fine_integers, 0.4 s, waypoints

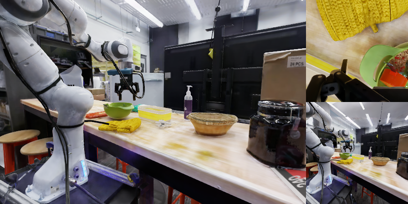R 332 -60 128, -1 -3 -100, -12 99 -3, 88. Camera -385 -579 235, 89 43 -13, 44 -90 0
33203,-6010,12791,1896,-31218,497,8820

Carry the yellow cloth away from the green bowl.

20034,-3867,5759,5239,-29733,2040,8820
